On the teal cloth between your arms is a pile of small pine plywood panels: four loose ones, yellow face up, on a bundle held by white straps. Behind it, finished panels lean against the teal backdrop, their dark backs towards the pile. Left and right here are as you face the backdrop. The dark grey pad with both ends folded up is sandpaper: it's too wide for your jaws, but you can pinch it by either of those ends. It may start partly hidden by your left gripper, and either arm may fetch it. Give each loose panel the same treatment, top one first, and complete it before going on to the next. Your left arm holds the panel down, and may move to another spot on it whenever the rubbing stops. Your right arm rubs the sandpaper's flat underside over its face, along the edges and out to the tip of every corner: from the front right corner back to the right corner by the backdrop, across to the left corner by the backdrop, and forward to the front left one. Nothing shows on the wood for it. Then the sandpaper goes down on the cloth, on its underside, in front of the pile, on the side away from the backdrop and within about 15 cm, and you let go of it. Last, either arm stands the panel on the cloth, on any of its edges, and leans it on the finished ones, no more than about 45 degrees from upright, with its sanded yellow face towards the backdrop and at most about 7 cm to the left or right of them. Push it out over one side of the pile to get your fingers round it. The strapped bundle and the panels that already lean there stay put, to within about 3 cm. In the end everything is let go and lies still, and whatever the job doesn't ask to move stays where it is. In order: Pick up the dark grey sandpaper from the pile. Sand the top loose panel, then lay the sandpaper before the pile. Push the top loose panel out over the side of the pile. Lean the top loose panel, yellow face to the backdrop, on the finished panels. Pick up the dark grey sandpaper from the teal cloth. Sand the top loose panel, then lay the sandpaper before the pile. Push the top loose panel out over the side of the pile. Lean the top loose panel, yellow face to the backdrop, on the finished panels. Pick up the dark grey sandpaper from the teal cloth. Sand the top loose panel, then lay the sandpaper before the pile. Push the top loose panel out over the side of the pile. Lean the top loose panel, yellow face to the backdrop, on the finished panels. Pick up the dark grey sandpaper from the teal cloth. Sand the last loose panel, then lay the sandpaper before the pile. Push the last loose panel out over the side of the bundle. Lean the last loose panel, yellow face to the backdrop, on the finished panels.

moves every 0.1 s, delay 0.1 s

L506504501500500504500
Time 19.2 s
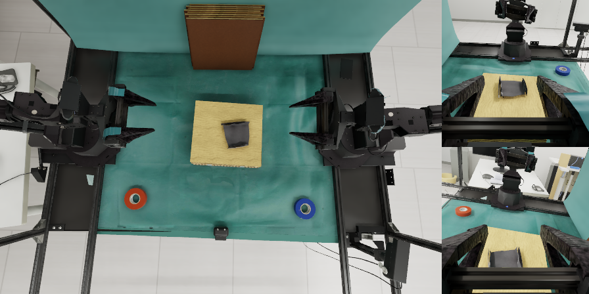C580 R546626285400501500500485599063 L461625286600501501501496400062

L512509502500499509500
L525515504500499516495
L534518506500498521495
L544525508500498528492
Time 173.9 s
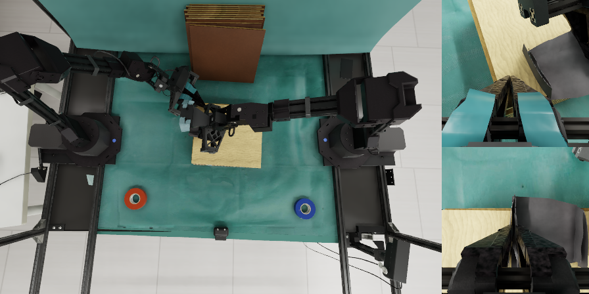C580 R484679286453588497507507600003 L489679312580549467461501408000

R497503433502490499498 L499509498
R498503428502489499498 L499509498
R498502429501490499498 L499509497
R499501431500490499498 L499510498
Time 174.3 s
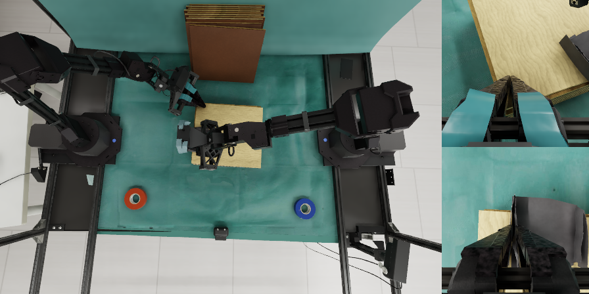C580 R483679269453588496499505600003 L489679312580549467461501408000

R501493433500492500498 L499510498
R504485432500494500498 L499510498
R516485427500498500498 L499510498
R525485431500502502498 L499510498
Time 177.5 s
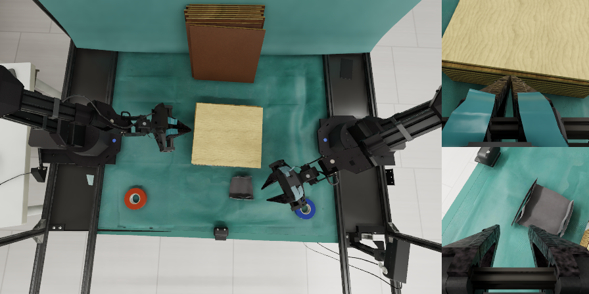C580 R541676237431561462459509591034 L477681291585552509510501400000

R523492516513497523500
R522495521518498522500
R521497526523500521500
R519501531530502518500
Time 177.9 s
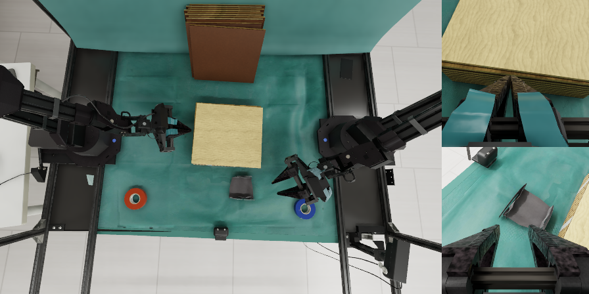C580 R549673244417547470455475586034 L477681291585552509509501400000

R517505535535504516500
R513512544543507510500
R509516551550511507500
R507519554554515501500
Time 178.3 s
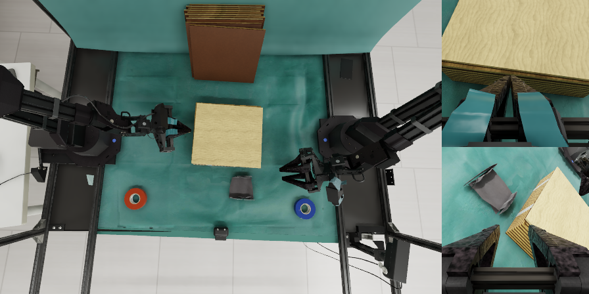C580 R553675257409540497466428561034 L477681291585552509509501400000

R506519552555516497500
R505515543547516494500
R503511534539515494500
R502507522527511495500
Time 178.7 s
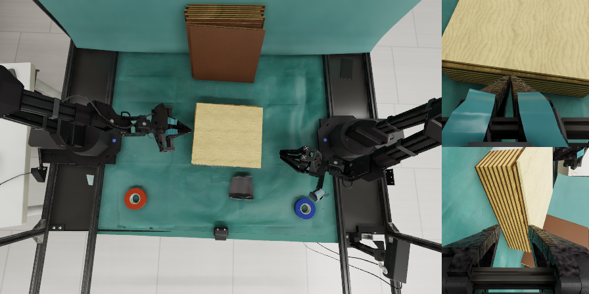C580 R555681273414535537467406513034 L477681291585552509509501400000

R502505515519508496500
R501502509510505499500
R501501506504503500500
R500500504
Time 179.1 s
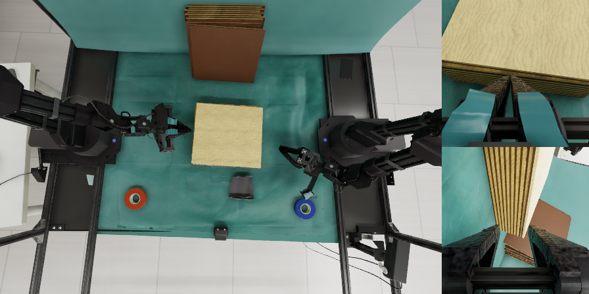C580 R555682276417531547465406500034 L477681291585552509509501400000

R500500503
R500500502
R500500502
R500500502
R500500502
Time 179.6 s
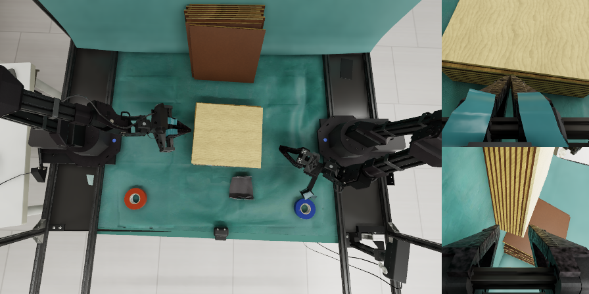C580 R555682276417531547465406499034 L477681291585552509509501400000

hold
hold
hold
hold
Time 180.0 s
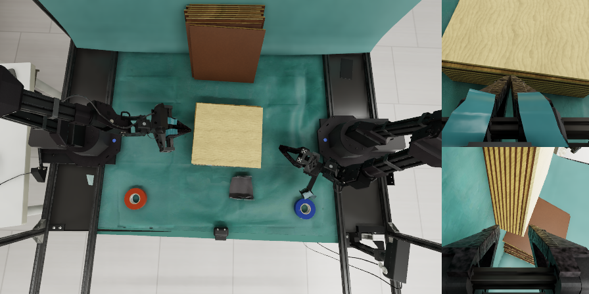C580 R555682277418530548465406499034 L477681291585552509509501400000

hold
L502499500
L504498500
L509499499
L515498499
L519498498
L520498498
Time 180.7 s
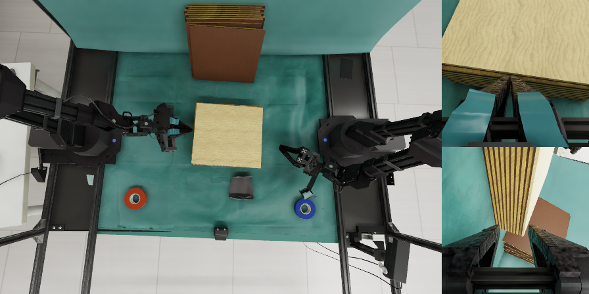C580 R555682277418530548465406499034 L480681291584553509510501400000

L520498497
L520499497
L521500497
L520499497
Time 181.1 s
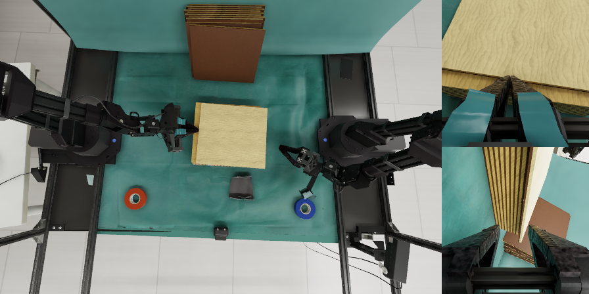C580 R555682277418530548465406499034 L486680291585552509510501401000

L520499497
L520499496
L514499497
L509499497
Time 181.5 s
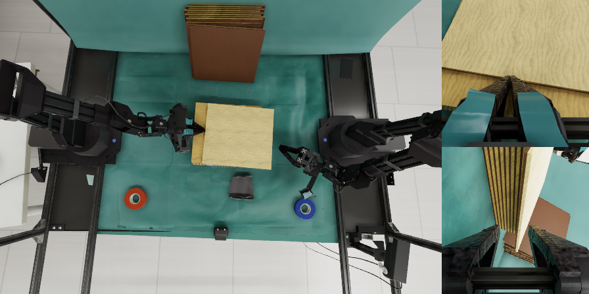C580 R555682277418530548465406499034 L490680291585553509510501401000

L505500497
L505499497
L505499498
L505499498
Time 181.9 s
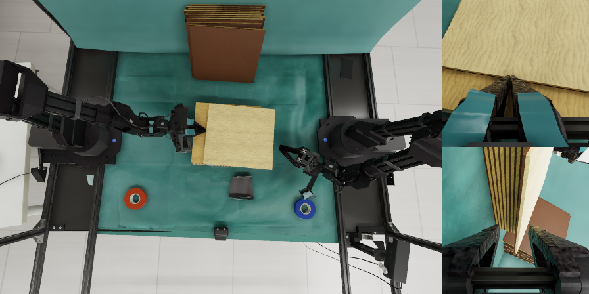C580 R555682277418530548465406499034 L491681291585553509510501401000

L503499498
L502499498
L501500499
hold
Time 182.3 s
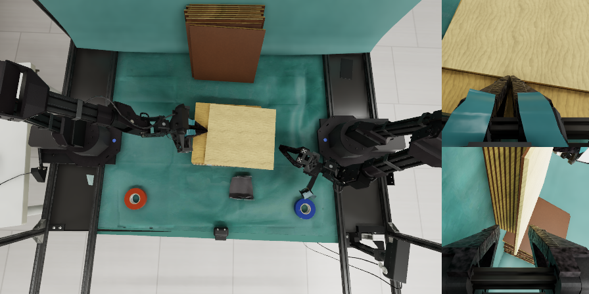C580 R555682277418530548465406499034 L492681291585553509509501400000

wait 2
L496495500500500498500
L492491500
L482485498499497496514
L474482497499494494507
L468484486499491494513
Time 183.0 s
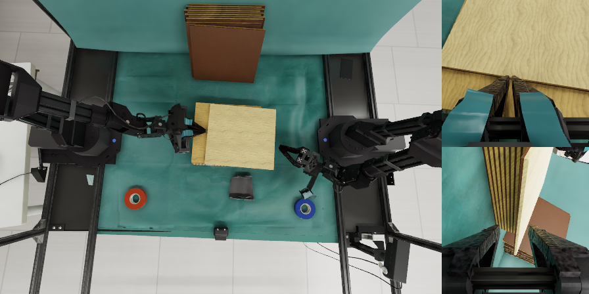C580 R555682277418530548465406499034 L488676289587549510511501401008

L465487479500487494508
R493500502499499500500 L463491475499485498518
R485500502498497501500 L463493476499484501514
R477500504497495501500 L467496483498484505515
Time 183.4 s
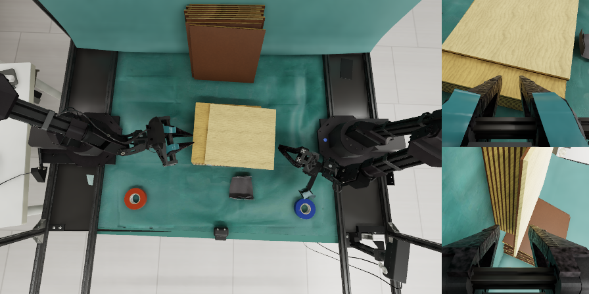C580 R553682277417531547465406500034 L478670279587544523525502403027

R473500505497494501500 L472499488497485506509
R476500504498494501500 L482499493497488505507
R481499502498495501500 L488497496497491504500
R489499499499496501486 L494498500498495502500
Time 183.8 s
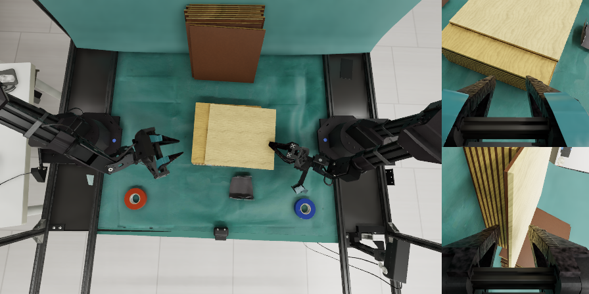C580 R545682280414531541466406501034 L470670274580550533537502407037

R494499497499497501486 L498498502499497501500
R497500497500499500492 L500499503
R499500498 L500499502
R499500498 L500499502
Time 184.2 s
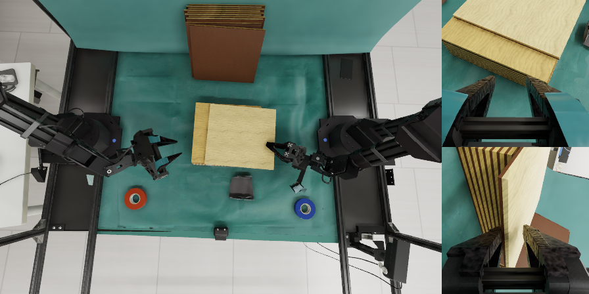C580 R544682280413531539467406500021 L469670274579551534539502408037

R498500498 L500499502
R498499498499499500480
R498499497500499500480
R499499499500500500488
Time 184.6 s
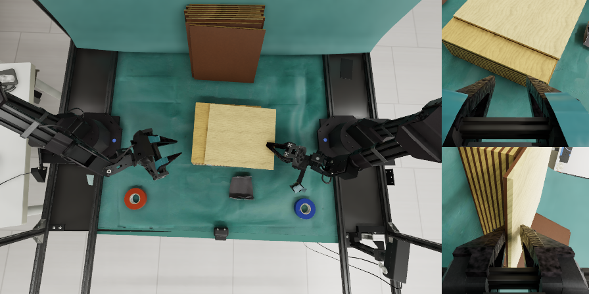C580 R544682279413531539466406501013 L469670274579551534539502408037

R499499498500500501488
R499500499500500500488
hold
hold
